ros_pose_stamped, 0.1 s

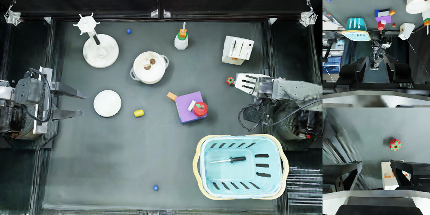R 132 -310 97, 37 -5 -93, 25 97 5, 48. L 5 199 290, 0 -89 -45, 100 0 0, 31. Camera -120 0 850, 21 0 -98, 0 -100 0
right_pose: {position: {x: 0.1315, y: -0.3103, z: 0.0967}, orientation: {x: 0.130, y: 0.973, z: -0.001, w: 0.193}}
right_gripper: {position: 0.0484}
left_pose: {position: {x: 0.0054, y: 0.1994, z: 0.2903}, orientation: {x: 0.603, y: 0.602, z: -0.371, w: 0.368}}
left_gripper: {position: 0.0306}

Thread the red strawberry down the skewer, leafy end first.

right_pose: {position: {x: 0.1296, y: -0.3162, z: 0.0864}, orientation: {x: 0.125, y: 0.973, z: -0.024, w: 0.191}}
right_gripper: {position: 0.0494}
left_pose: {position: {x: 0.0054, y: 0.1994, z: 0.2903}, orientation: {x: 0.603, y: 0.603, z: -0.371, w: 0.369}}
